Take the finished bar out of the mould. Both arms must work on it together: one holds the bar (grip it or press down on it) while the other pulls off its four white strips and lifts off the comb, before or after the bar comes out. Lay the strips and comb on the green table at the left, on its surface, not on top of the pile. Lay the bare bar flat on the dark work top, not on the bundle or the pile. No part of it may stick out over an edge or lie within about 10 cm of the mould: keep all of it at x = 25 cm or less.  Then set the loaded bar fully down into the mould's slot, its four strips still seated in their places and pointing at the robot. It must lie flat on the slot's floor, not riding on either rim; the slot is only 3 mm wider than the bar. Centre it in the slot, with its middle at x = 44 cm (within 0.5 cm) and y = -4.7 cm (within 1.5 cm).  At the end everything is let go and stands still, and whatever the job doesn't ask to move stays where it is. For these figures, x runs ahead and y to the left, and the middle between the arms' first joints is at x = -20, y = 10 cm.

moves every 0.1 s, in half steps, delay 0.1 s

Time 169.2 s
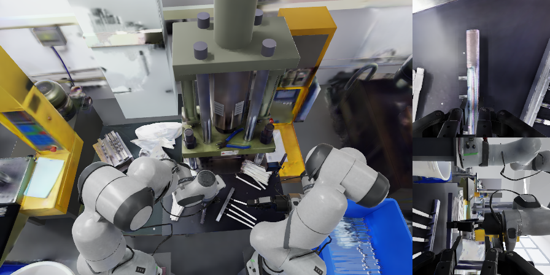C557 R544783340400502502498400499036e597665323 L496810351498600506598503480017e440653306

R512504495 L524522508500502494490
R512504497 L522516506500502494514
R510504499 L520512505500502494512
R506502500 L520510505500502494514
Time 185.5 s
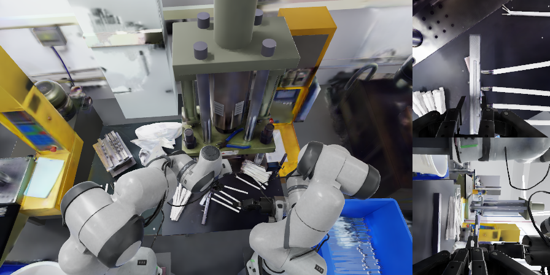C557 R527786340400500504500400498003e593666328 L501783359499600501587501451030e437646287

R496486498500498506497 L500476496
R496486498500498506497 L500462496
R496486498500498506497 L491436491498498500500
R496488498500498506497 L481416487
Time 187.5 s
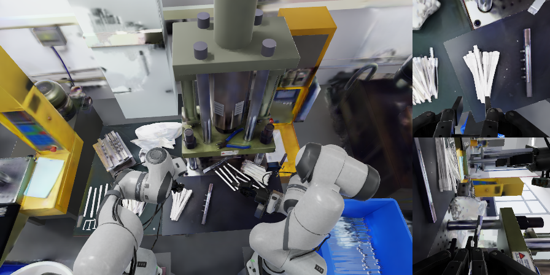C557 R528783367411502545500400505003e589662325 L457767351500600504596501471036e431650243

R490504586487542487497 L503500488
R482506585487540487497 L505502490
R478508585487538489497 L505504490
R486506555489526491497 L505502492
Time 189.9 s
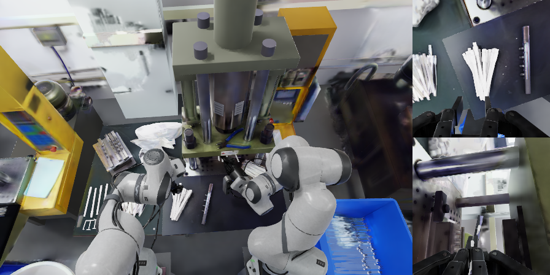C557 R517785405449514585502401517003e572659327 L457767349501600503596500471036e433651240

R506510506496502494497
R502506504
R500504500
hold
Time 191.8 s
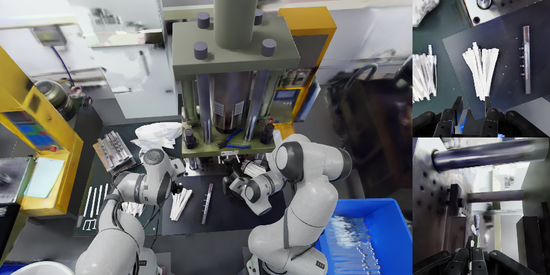C557 R518794407451517586498402518003e578666335 L457767349501600503596500471036e433651240

R496514500
R496514504
R495514508
R495514512
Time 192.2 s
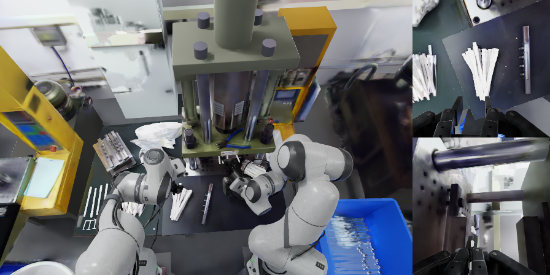C557 R518794407451517586498402518003e580667335 L457767349501600503596500471036e433651240

R495514510e523520514
R495514510e521520514
R495514510
R495514510
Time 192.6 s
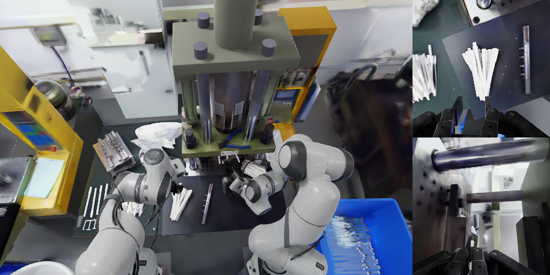C557 R517794407451516586498402518003e580668335 L457767349501600503596500471036e433651240

R495514510
R497514510
R497512510
R497514510
R497514510
R497514510
R497514510
R497514510
R497512510
R497510508
R497510508498496502540
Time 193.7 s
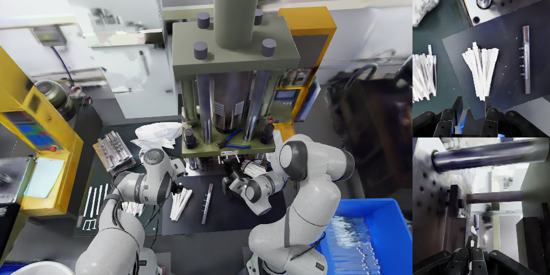C557 R517794407451516586498402518003e581668336 L457767349501600503596500471036e433651240

R499510508498496502540
R500510506498496502540
R496516494496496502540e522514506
R495520486494496502540e526514506
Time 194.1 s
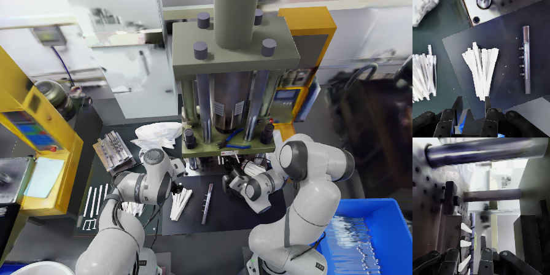C557 R518793409451514586498401516030e582668336 L457767349501600503596500471036e433651240

R497520486494496502540
R499516488496498502540
R498510494498498502535
R498504498498500500526
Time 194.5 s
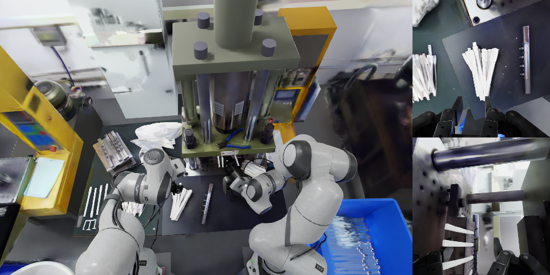C557 R517795408450516585499402518067e584670336 L457767349501600503596500471036e433651240

R498500500500500500516
R509494483500500500507e513492487
R523490463e518486477
R534484444
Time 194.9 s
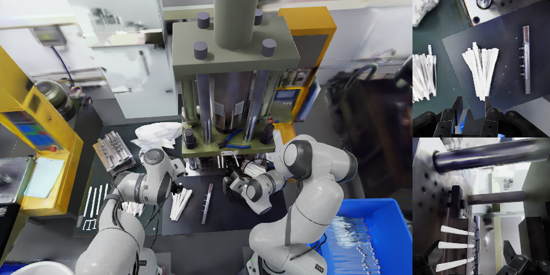C557 R517796407449516585499402518088e585670336 L457767349501600503596500471036e433651240

R541482433
R539474435
R528468450
R521462457
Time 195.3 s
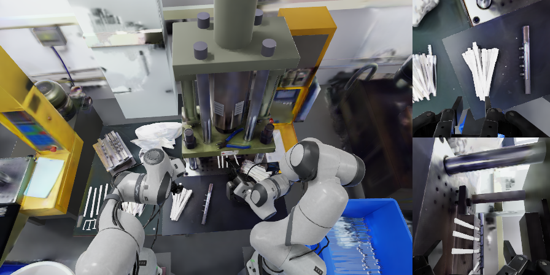C557 R521797400449518584499402521088e589670334 L457767349501600503596500471036e433651240

R517460463
R516460465
R516460467
R518462469
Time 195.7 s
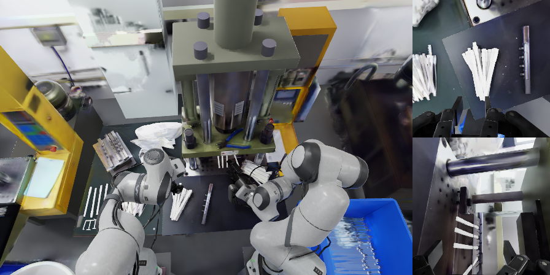C557 R523795396449518584498402520088e589667331 L457767349501600503596500471036e433651240

R516462469e491466461
R516462471e491466461
R516464471
R516470477
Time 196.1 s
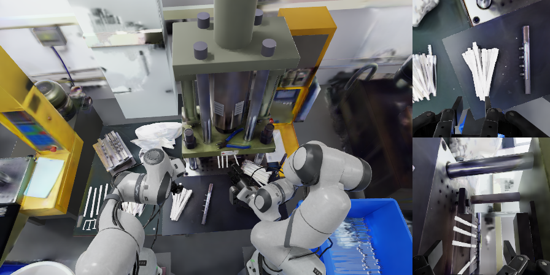C557 R524793394449518584498402520088e589665329 L457767349501600503596500471036e433651240

R511474481
R507474486
R507476488
R507476488
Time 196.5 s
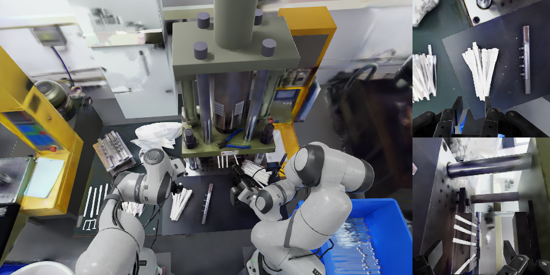C557 R525792392449518584498402520088e589664327 L457767349501600503596500471036e433651240

R507476488
R507478490
R507484492
R506490496
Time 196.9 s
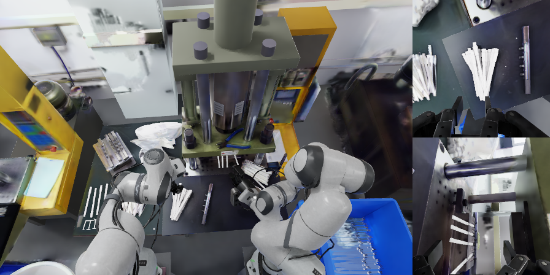C557 R525790391449516585499402518088e588663326 L457767349501600503596500471036e433651240

R504496500
hold
R500504504
R498506502
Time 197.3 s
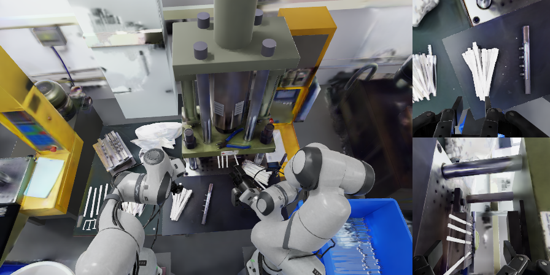C557 R526789391449516585499402518088e587661324 L457767349501600503596500471036e433651240

R498506502
R498506502
R498506502
R498506502
R498506502
R498506502
R498504504
R498504504
R498502504
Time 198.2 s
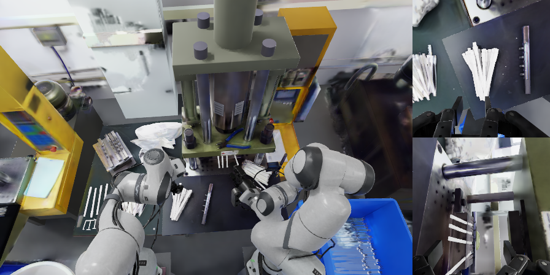C557 R526789391450516585500402519088e587661325 L457767349501600503596500471036e433651240

R500500504
hold
hold
hold
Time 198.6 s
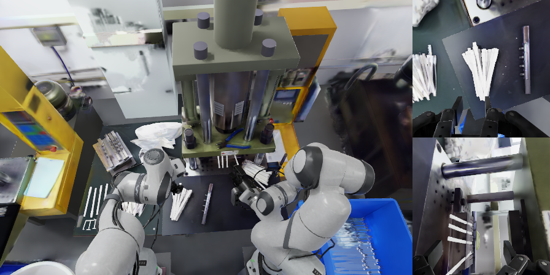C557 R526789391450516585500402519088e588662325 L457767349501600503596500471036e433651240

hold
hold
hold
hold
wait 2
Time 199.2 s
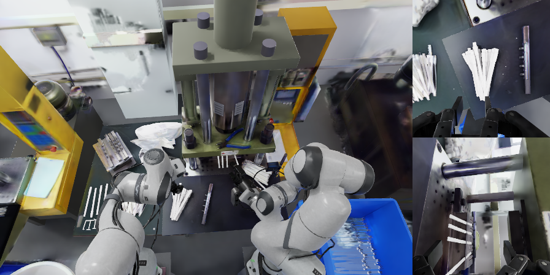C557 R526789391450516585500402518088e587662325 L457767349501600503596500471036e433651240

hold
hold
hold
hold
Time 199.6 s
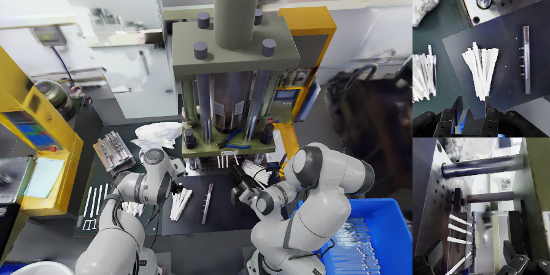C557 R526789391450516585500402518088e587662325 L457767349501600503596500471036e433651240

hold
hold
hold
hold
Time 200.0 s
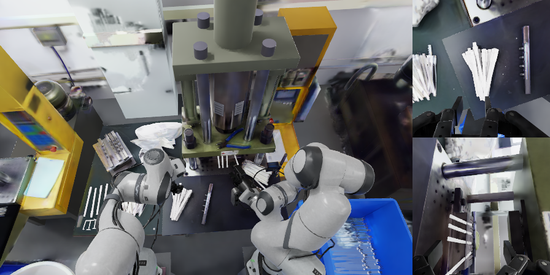C557 R526789391450516585500402518088e587662325 L457767350501600503596500471036e433651240

done
